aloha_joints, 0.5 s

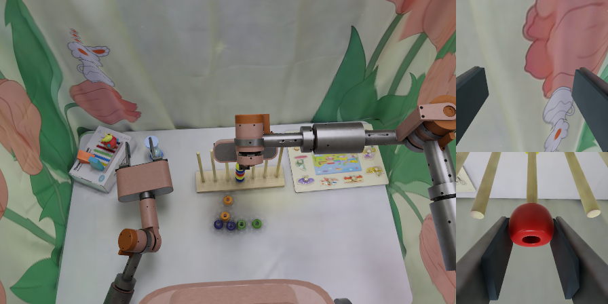R joints 9 93 -1 -86 65 87 -92, 507 -37 243, 57 2 -82, -2 100 1, 27. L joints -86 -88 -62 121 61 -45 -51, 557 253 175, 98 18 0, -18 98 0, 59. Camera -8 -2 1171, 47 0 -88, -4 -100 -2
[-1.501, -1.531, -1.076, 2.110, 1.062, -0.794, -0.897, 0.76, 0.163, 1.617, -0.018, -1.503, 1.126, 1.527, -1.599, 0.35]

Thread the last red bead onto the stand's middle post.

[-1.500, -1.536, -1.073, 2.105, 1.069, -0.793, -0.899, 0.77, 0.141, 1.613, -0.012, -1.505, 1.108, 1.529, -1.602, 0.00]
